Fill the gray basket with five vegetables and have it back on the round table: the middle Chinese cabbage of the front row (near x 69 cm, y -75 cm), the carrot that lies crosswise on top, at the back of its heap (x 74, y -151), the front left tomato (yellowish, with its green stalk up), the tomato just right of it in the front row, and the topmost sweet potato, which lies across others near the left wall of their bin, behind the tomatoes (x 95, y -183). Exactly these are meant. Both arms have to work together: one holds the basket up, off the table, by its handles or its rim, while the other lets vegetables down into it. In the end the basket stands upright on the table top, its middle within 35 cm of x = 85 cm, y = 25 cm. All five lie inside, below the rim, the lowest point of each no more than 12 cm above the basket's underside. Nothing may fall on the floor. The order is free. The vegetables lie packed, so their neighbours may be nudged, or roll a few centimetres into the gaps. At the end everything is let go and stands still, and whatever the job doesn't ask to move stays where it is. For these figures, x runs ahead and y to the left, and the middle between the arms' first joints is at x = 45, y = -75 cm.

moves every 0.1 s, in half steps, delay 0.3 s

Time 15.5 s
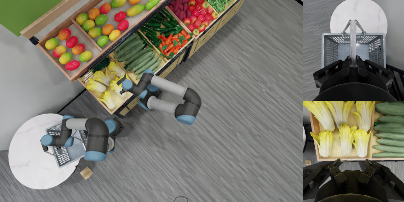C579 R442851347484597517574500567085 L305853229476597489456500590017

R456578480499514497500
R469566481499512497500
R483544484499508497500
R492520493
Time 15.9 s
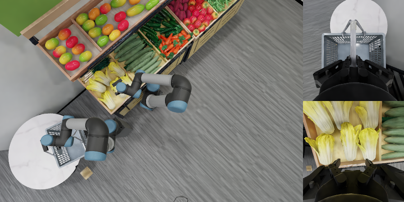C579 R431864346487598517580500560085 L305853229476597489456500590017

R499506497
hold
hold
hold
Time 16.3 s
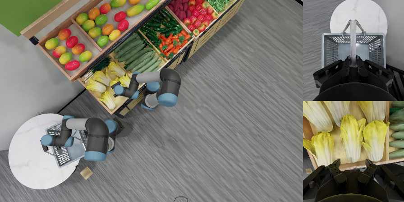C579 R428871343489598517583500556085 L305853229476597489456500590017

R497506501
R491522505
R487546510500498500500
R487566512
R491578511500496500500
R498578510
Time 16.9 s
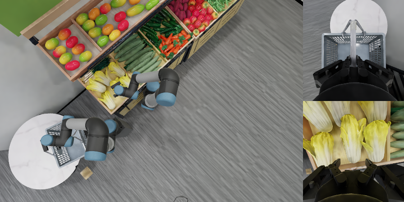C579 R427875344489598517583500556085 L305853229476597489456500590017

R503570510
R506556507
R505536504
R504518502
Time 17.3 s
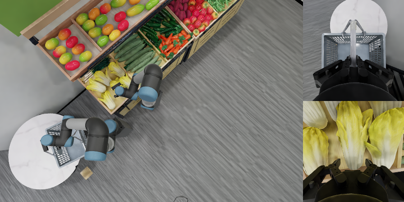C579 R426887346488598517582500557085 L305853229476597489456500590017

R502504501
hold
hold
hold
